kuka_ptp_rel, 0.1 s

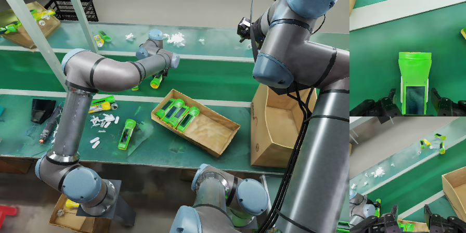R joints 69 -125 99 -103 -77 -165, 397 -249 553, 65 1 -76, -38 -87 -33, 49. L joints 66 -42 67 -114 -90 -8, 760 124 26, 0 0 -100, 25 97 0, 63. Camera -176 -35 936, 57 3 -82, 7 -100 1

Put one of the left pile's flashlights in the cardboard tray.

R: GRIP(49.1)
L: PTP_REL {A1 0.00, A2 0.07, A3 0.04, A4 -0.11, A5 0.00, A6 0.00}
L: GRIP(62.6)
